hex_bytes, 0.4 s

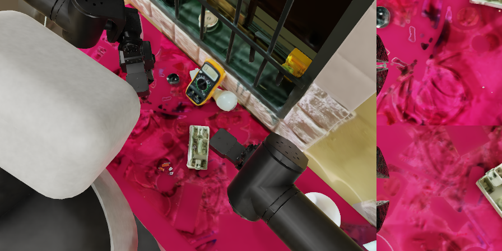R 154 858 137, 1 100 0, 66 -1 76, 28. L -128 836 437, 0 100 -1, -99 0 -17, 5. Camera 939, 0 94 35, 100 0 0

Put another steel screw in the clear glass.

A717278627F87FA890B1353683A77C8057F16D7FFF
